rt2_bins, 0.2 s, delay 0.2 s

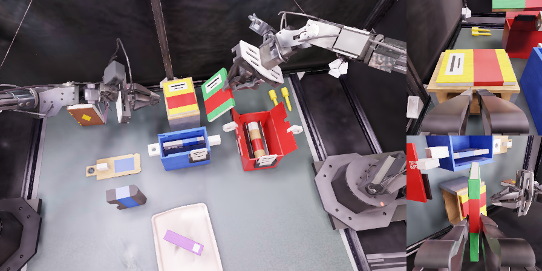R 242 -146 223, 11 67 -73, 1 74 68, 11. L 315 41 109, 8 -91 -40, -100 -9 0, 3. Camera -122 -38 732, 43 -6 -90, -14 -99 0

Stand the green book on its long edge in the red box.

0 117 120 130 100 128 128 255 127 127 128 128 128 128 244
